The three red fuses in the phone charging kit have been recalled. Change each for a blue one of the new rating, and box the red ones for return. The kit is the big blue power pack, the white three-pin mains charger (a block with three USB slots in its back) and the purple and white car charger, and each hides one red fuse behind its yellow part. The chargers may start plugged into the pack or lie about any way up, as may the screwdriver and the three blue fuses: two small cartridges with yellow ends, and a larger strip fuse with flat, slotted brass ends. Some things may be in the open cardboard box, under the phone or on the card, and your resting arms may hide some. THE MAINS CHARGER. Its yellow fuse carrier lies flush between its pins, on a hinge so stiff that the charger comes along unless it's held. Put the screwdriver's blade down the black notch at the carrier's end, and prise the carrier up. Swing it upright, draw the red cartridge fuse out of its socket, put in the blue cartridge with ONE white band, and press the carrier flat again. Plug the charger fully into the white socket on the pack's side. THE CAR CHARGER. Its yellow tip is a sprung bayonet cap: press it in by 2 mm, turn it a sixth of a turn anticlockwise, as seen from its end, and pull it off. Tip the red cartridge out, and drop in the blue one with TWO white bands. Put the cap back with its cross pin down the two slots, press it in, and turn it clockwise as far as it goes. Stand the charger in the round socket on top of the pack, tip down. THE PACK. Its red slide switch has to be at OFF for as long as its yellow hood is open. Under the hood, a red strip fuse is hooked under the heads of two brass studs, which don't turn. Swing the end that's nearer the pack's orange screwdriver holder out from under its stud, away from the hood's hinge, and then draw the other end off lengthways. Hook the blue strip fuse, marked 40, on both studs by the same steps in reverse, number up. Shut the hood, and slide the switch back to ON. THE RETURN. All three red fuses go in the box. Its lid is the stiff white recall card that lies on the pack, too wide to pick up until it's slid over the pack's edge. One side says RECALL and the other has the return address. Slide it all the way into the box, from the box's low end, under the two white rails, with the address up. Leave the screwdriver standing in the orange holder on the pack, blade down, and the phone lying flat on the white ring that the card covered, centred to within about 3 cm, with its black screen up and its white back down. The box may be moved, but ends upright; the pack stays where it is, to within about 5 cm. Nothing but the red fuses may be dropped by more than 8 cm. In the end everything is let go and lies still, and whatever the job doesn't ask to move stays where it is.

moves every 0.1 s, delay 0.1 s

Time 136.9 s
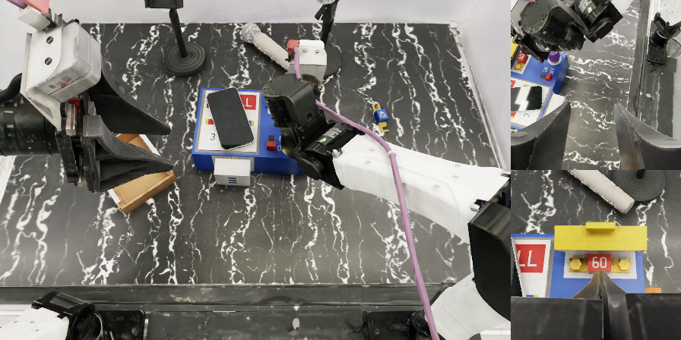C565 R519642358504539592600501495000 L477583298593531518520497402042

R500503507500499499500
R500506514
R501507519499498498500
R499504522
R496494523501497499500
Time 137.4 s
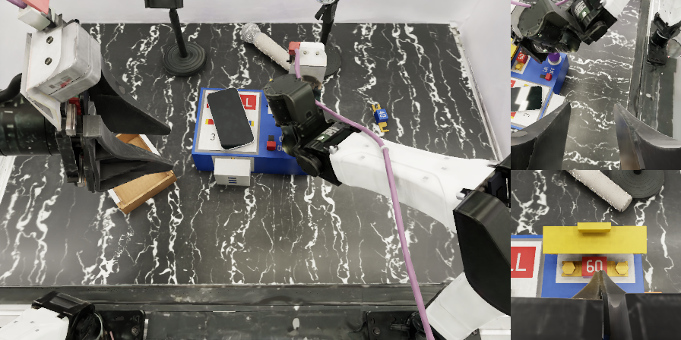C565 R521648361506542590600499494000 L477583298593531518520497402042

R493485524503497501500
R492483524503497501500
R494485523502497501500
R495486524502497500500
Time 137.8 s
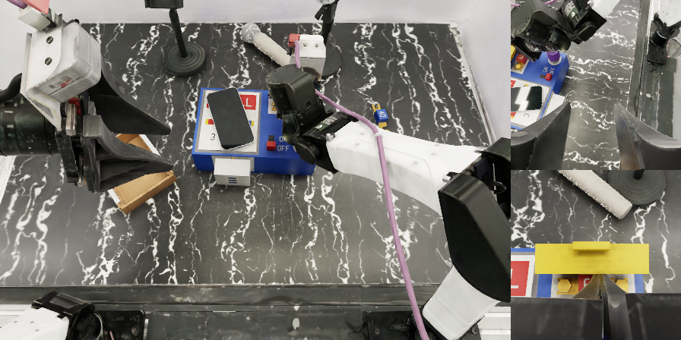C565 R521647367506542591600499494000 L477583298593531518520497402042

R496487523502498500500
R496487517
R496488511
R495488507502497500500
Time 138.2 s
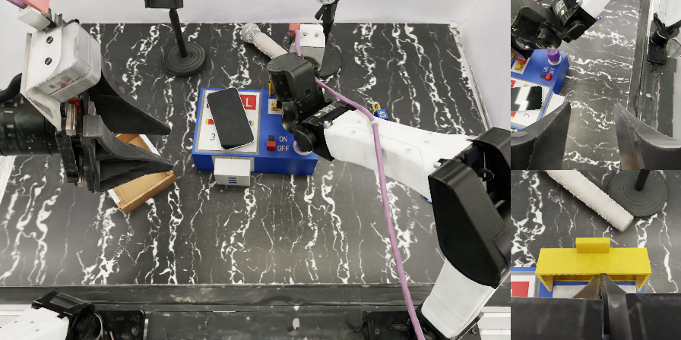C565 R521647371506541591600500493000 L477583298593531518520497402042

R495488506502497500500
R495488506502497500500
R495488506
R496488506
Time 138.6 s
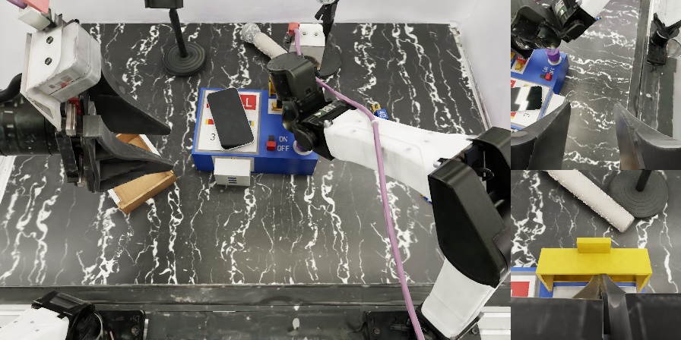C565 R521646371505541591600500495000 L477583298593531518520497402042

R497491504
R499495502
hold
hold
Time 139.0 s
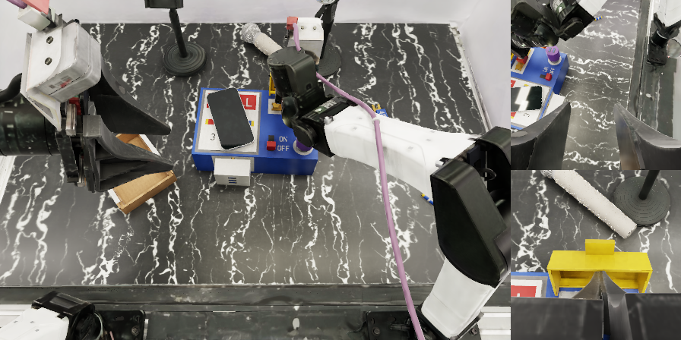C565 R520644372503540592600500496000 L477583298593531518520497402042

hold
R501498491499501500500
R501498482498502500500
R501506462491500498500
R503513444484498497500
R505510445474498497539
R506506455466499498539
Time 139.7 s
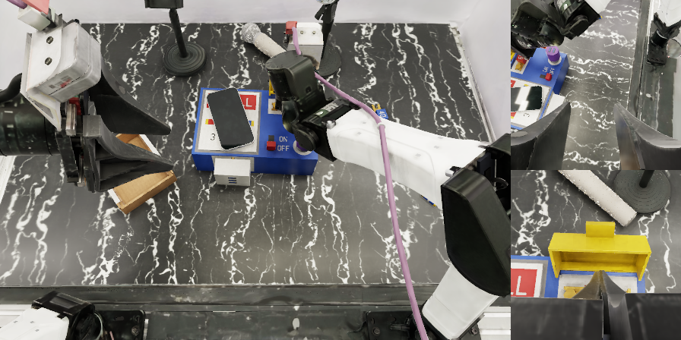C565 R519644364502548588600498499007 L477583298593531518520497402042

R505501476466501501532
R503499489468503503500
R506514490472503501500
R507526486475502498500
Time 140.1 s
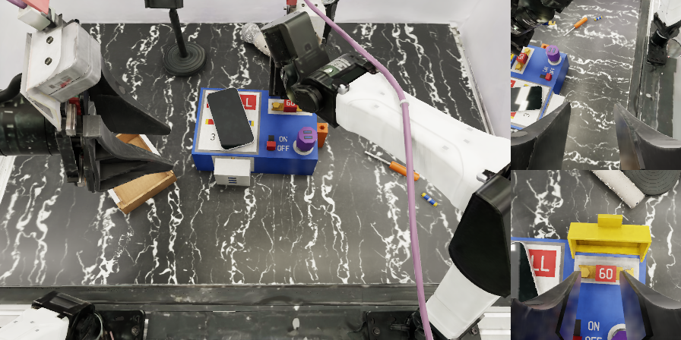C565 R517635366499564577600504498039 L477583298593531518520497402042

R507529479481501497500
R505521480486501497500
R504513484491502498500
R503509489494502499500
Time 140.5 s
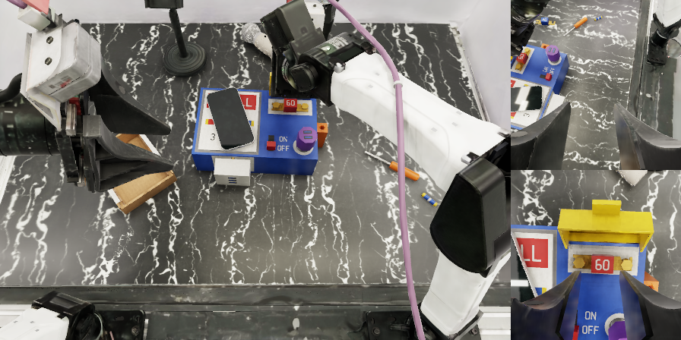C565 R519640363500574568600501498039 L477583298593531518520497402042

R502509491495502499500
R502510491495501499500
R502509492496501499500
R501507494497501499500
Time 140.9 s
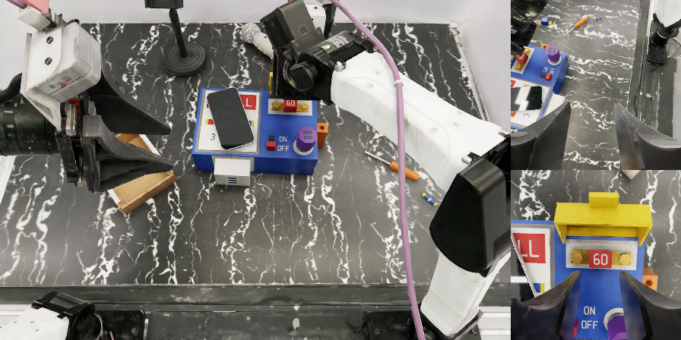C565 R519641361501575566600501497039 L477583298593531518520497402042

R500505496
R500505498
R501503499
hold
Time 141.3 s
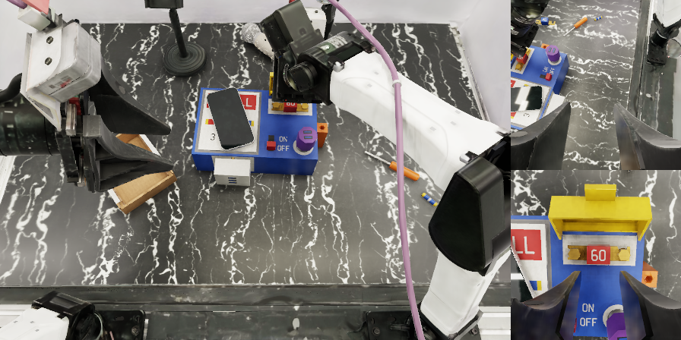C565 R519642361502577564600501496039 L477583298593531518520497402042

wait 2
R500507504
R499513508501499500500
R498520511
R497525512501499499500
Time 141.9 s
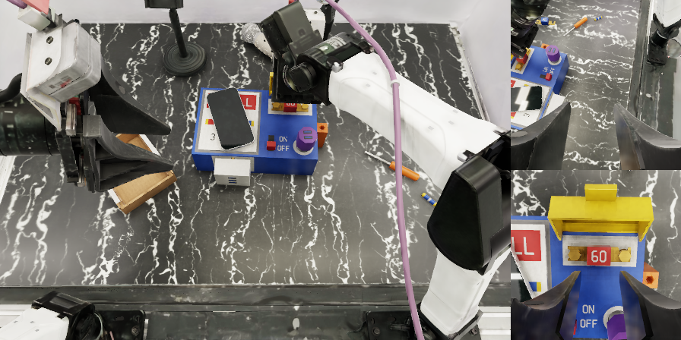C565 R519644361502577564600501496039 L477583298593531518520497402042

R499527512500499499500
R500526512500500499500
R501517510
R501509508
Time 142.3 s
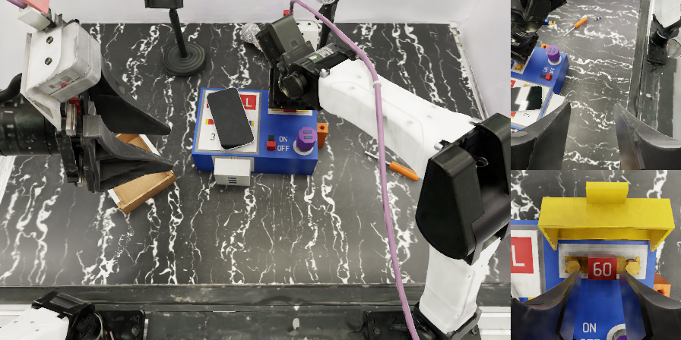C565 R518652363504578563600499495039 L477583298593531518520497402042

R501503506
R502501505
R502502504
R502502503
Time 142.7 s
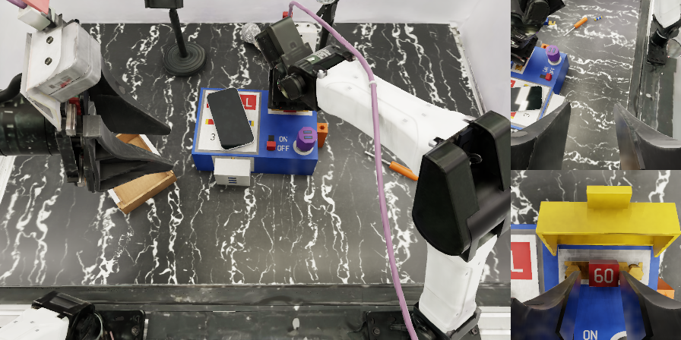C565 R518652364503577563600500495039 L477583298593531518520497402042

R502502503501499499461
R502501502500499499461
R500502501500499500474
R498502500500499501474
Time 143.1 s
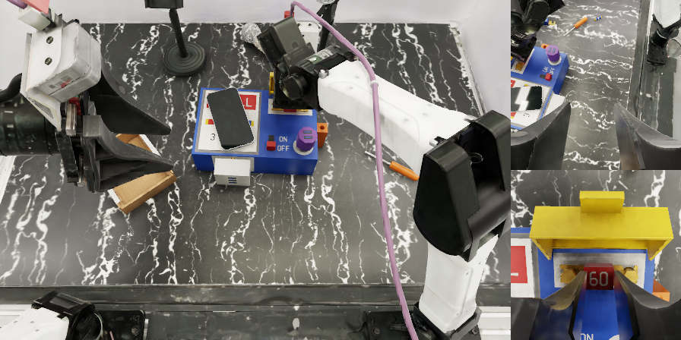C565 R519652365504577564600499495027 L477583298593531518520497402042

R498502500500499501474
R498502500
R498502500
R498502500
R498502500
R498502500
R498502500
R498502500
R498502500
R498502500
R498502500
R501501496499509500490
R504501491499519499490
R505501489499525499490
R507501488499529497490
R507501487499530497490
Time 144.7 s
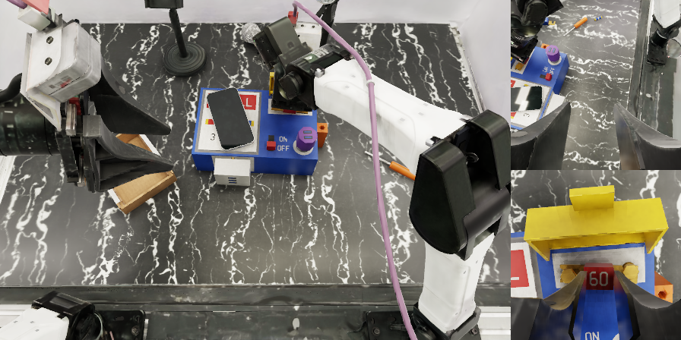C565 R520652363513577562598499481027 L477583298593531518520497402042

R507501486499530497490
R503500490500527498490
R498499494501524498490
R499499495501517498490
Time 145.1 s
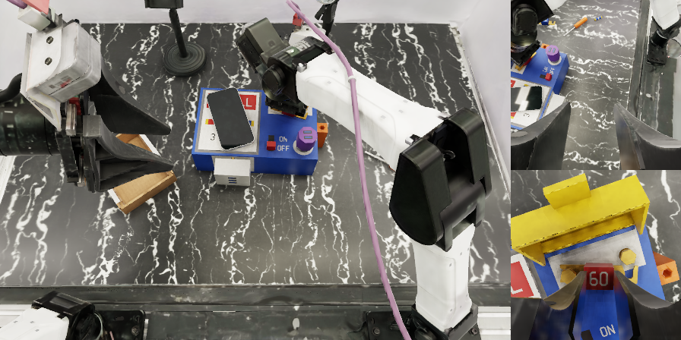C565 R520652361528577557591497459027 L477583298593531518520497402042

R501499496501512497490
R504498497501508498490
R507497498501506497490
R510497496501505497490
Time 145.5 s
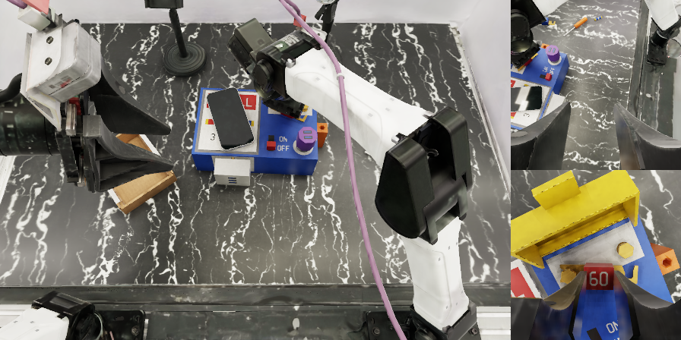C565 R519652361532577555588496453027 L477583298593531518520497402042

R513496494501504497490
R516496490500504497490
R520496487500503496490
R519496487499503496490
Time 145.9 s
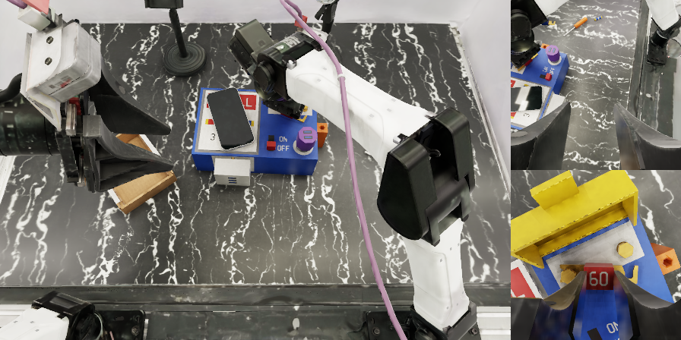C565 R519652361531577556588499452027 L477583298593531518520497402042

R519496488498503495490
R517495489497503494490
R517496489497503494490
R517496489497503494490
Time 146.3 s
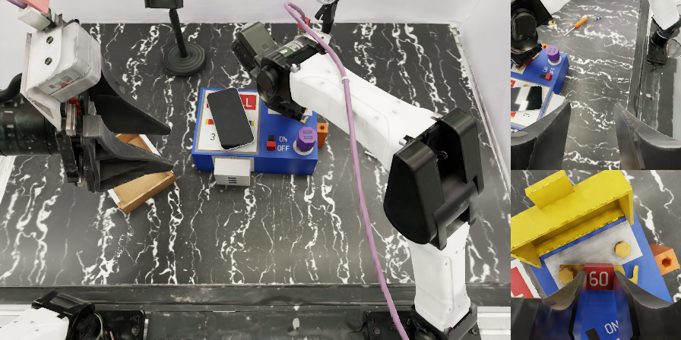C565 R520652360531576557588500452027 L477583298593531518520497402042

R517496489497503494490
R516496490497503494490
R514495491497503495490
R511496492498502496490
R506496495
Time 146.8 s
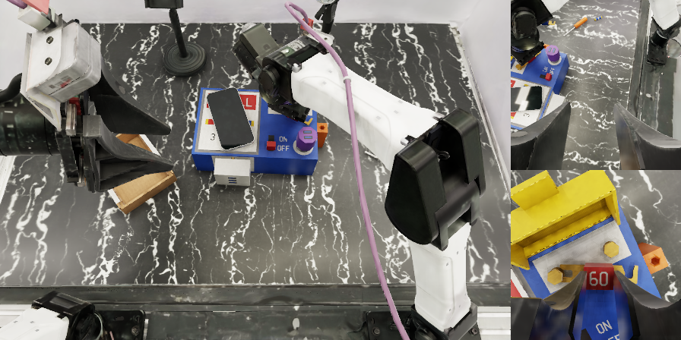C565 R524652358536576554587495450027 L477583298593531518520497402042

R501496498
R498496500
R497496501
R496496501
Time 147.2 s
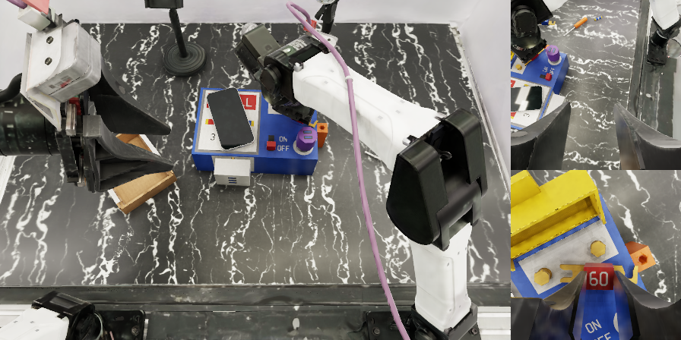C565 R525652357538576553586492450027 L477583298593531518520497402042

R496497502
R496497502
R496497502
R496497502
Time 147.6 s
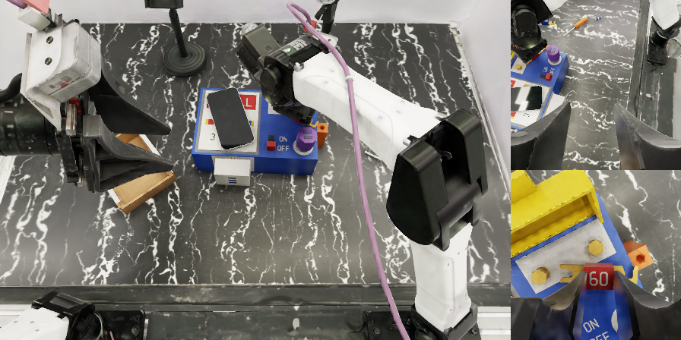C565 R525652357538576553586492450027 L477583298593531518520497402042

R496497502
R496497502
R496497502
R497498502
R497499502
R498499502
R498500502
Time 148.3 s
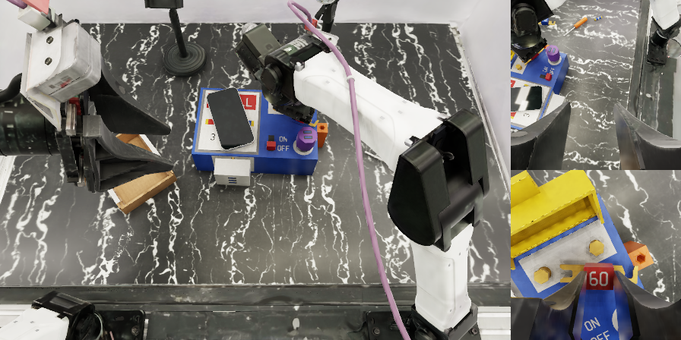C565 R525651357537576553586493450027 L477583298593531518520497402042

hold
hold
hold
hold
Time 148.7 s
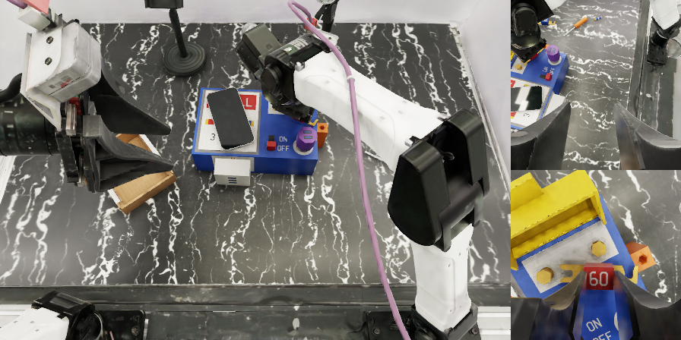C565 R525651358537576554586494450027 L477583298593531518520497402042

R503489493496500497490 L487502499498495501500
R506477486493499495490 L474505497497490502500
R500452493497498497490 L453504499497481502500
R495435501501497500490 L439503499499474501500
R471441498504488502490 L432502500500471500500
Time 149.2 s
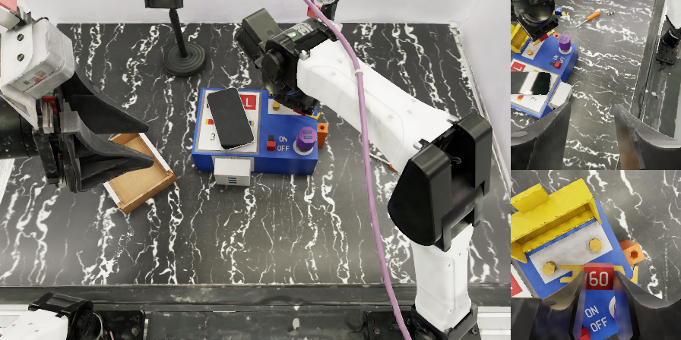C565 R524637359535575556586497450027 L465583300587532536539496408042

R450458490504480502490 L433502501499470500500
R431492476500471497490 L433502504499470499500
R419507469499466496490 L433498506500470499500
R414510472502464498490 L431496508501469498500
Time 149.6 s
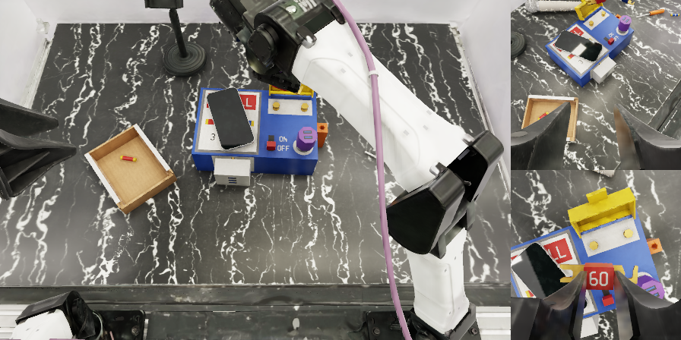C565 R507624354518571568595503470027 L440583303564533569574499432042

R414510477504465499490 L430496509501469498500
R414506479507465500490 L438497506501472497500
R411500480509464502490 L446497504502475498500
R408503480510464502490 L464496502502484498500
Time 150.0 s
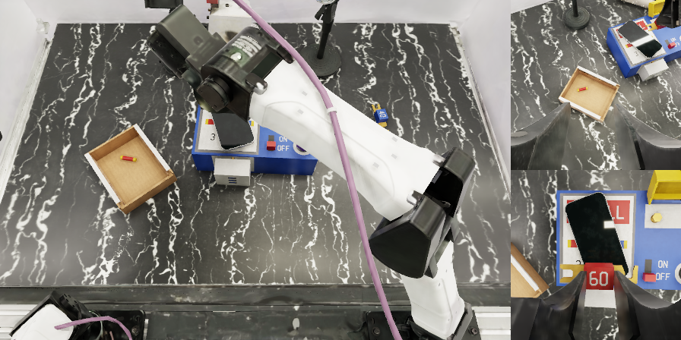C565 R482623344493568573600505505027 L417584306536533587593497463042

R407507480511463502490 L477496502503490499500
R405511481512464502490 L489498502501495498500
R402510481514465504490 L495499502501498497500
R406518483514469505490 L498500501500499497500
